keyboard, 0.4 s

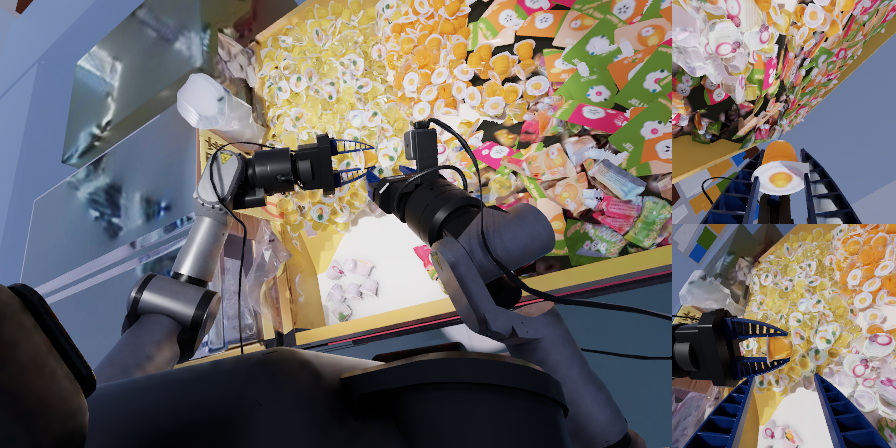R -207 560 273, -57 46 68, 75 63 21, 60. L -254 587 328, 85 49 16, 22 -62 75, 35. Camera 853, -47 84 29, 87 49 0

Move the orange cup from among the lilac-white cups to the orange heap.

R> a18 f11 w18 L> d1 x7
